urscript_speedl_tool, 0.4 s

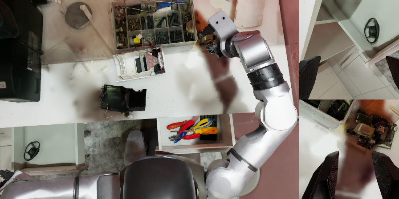R 164 624 237, -23 90 37, 83 -1 55, 39. L -483 656 -162, -40 78 48, 52 63 -57, 81. Camera 703, -5 99 11, 100 5 0

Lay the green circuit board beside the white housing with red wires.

speedl(in_tool([0.019, 0.020, 0.011, -0.14, 0.04, 0.32]), a=5) # right
rq_move(132) # right
speedl(in_tool([0.000, 0.000, 0.000, 0.00, 0.00, 0.00]), a=5) # left
rq_move(0) # left
